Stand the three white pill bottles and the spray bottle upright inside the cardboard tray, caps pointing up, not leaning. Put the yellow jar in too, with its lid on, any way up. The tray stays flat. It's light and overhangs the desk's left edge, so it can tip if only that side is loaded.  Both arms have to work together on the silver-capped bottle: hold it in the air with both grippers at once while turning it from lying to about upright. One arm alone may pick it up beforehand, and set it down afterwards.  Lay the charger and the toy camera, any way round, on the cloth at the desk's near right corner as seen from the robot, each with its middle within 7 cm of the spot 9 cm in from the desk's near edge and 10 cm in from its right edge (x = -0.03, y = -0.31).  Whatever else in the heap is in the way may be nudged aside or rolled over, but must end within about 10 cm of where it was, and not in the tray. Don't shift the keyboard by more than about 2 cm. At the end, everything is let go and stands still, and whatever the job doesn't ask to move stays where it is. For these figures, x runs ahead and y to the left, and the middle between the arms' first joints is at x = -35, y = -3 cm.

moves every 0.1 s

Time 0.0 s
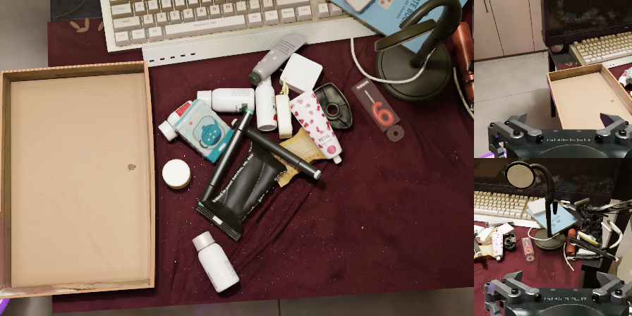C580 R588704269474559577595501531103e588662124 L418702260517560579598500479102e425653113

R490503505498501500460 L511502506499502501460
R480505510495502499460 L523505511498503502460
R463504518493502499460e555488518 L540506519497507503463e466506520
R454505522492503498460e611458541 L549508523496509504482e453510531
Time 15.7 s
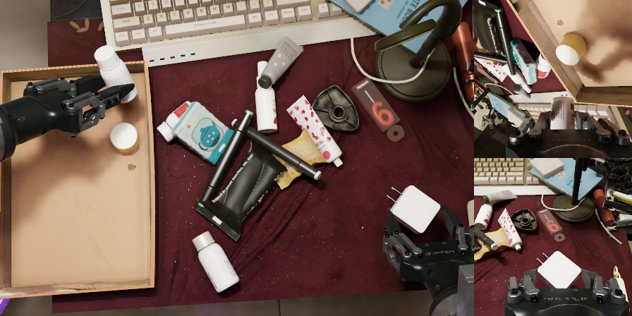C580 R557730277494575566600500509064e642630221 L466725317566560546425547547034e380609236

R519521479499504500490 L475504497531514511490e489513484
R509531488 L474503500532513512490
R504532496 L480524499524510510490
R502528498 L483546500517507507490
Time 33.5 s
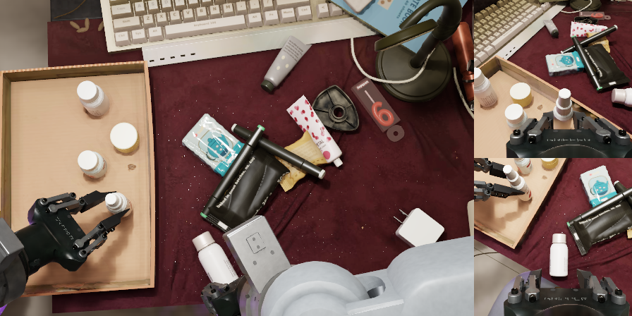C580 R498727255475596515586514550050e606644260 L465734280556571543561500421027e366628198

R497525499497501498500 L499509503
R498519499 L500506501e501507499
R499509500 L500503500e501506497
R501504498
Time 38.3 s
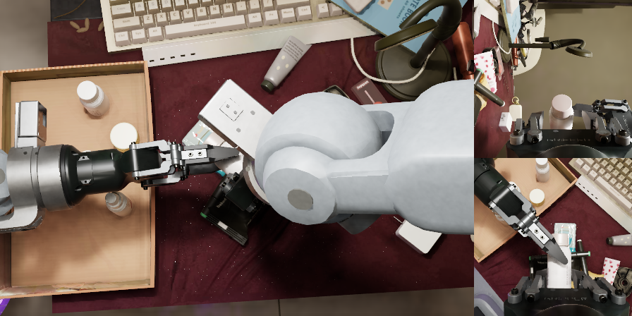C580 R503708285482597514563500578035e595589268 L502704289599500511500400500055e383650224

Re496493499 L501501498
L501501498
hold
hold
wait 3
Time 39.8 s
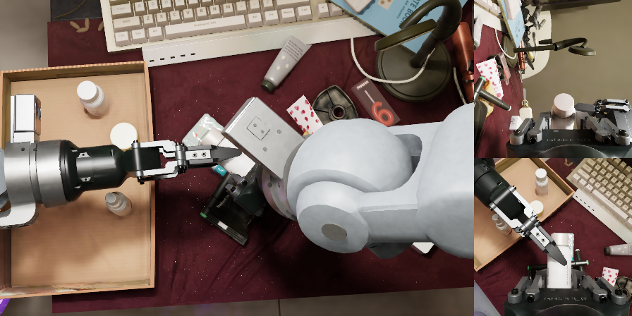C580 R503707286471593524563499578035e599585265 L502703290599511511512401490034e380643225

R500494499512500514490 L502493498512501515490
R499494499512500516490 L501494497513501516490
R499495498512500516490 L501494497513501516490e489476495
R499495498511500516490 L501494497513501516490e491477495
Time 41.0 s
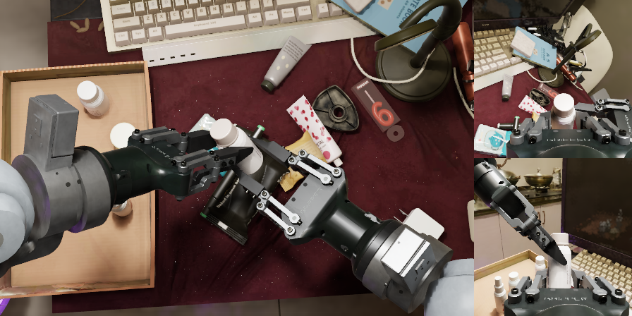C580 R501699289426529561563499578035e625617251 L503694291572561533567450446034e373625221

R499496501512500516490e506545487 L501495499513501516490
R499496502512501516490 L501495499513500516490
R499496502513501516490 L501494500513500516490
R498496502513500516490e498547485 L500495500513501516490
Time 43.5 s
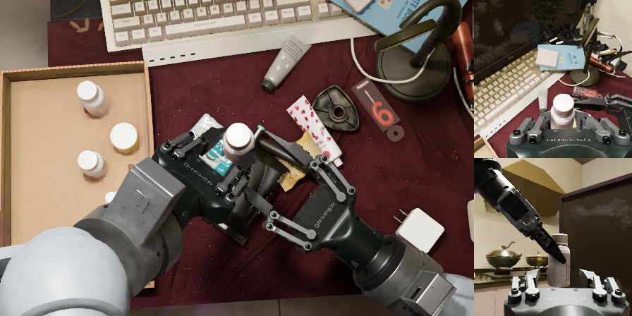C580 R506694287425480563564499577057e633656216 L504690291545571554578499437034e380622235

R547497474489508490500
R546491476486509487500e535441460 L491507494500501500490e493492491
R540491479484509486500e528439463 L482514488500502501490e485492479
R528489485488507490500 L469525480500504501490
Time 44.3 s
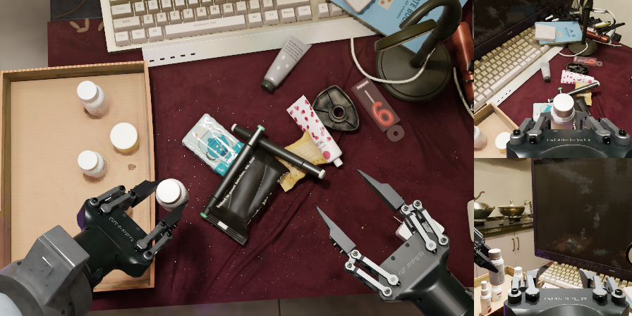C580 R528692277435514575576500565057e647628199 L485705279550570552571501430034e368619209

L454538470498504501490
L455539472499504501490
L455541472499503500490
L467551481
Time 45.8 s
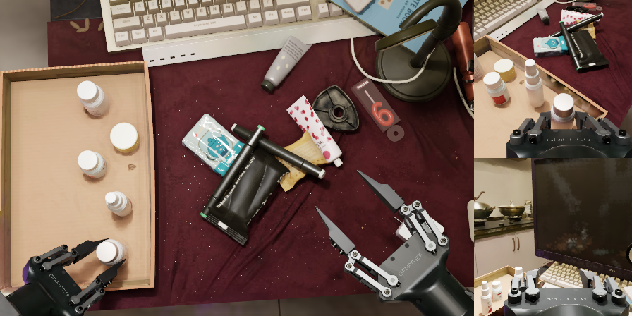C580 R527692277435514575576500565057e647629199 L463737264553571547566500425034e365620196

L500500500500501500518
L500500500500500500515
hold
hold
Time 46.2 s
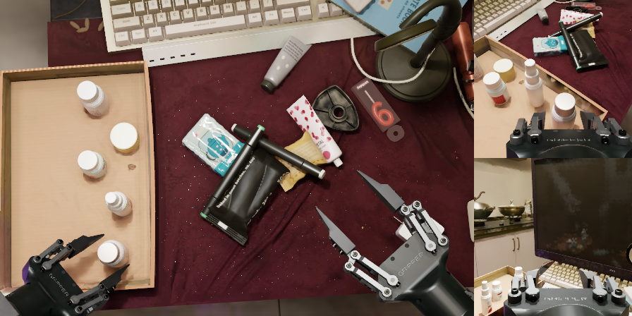C580 R527692277435514575576500565057e647629199 L463737264554571546566500424050e365619195

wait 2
L495493496
L491485492
L487474490
L488466489
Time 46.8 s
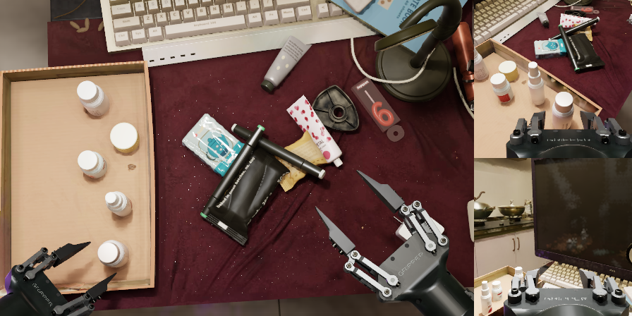C580 R527692277435514575576500565057e647629199 L459730261553571546566500425050e364614187

L493464494
L499465498
L502472500
L501481499
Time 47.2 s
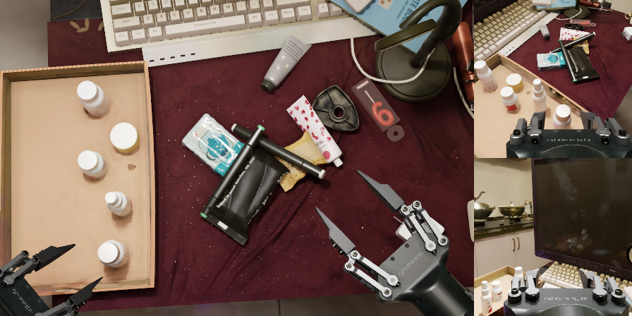C580 R527692277435514575576500565057e647629199 L457718260554570547566500424050e365608176

L500491499
L499497500
hold
hold
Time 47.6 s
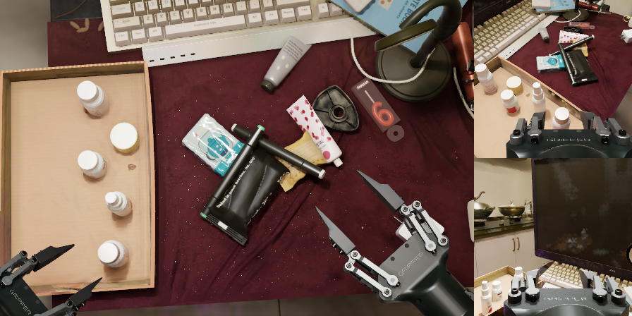C580 R527692277435514575576500565057e647629199 L458716260554570547565500424050e365607174

hold
hold
hold
hold
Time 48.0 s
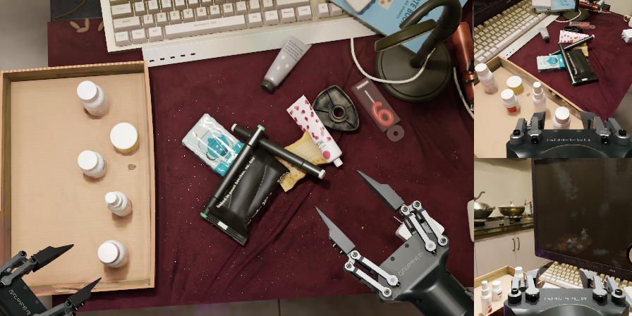C580 R527692277435514575576500565057e647629199 L457716260554570546566500424050e365607174

hold
hold
hold
hold
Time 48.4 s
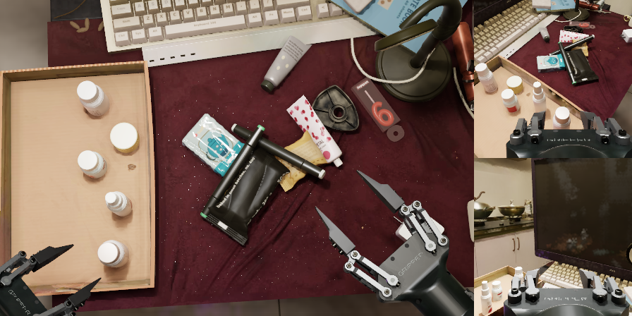C580 R527692277435514575576500565057e647629199 L457716260554570546566500424050e365607174

hold
hold
hold
hold
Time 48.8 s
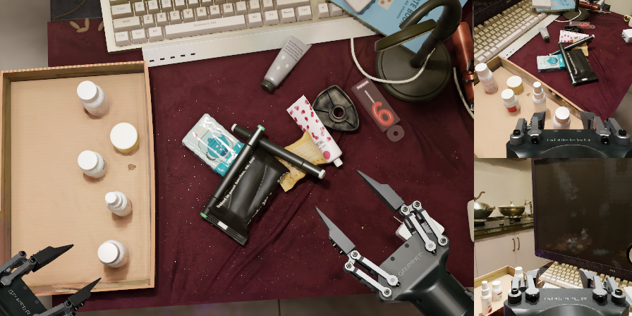C580 R527692277435514575576500565057e647629199 L457716260554570546566500424050e365607174

done
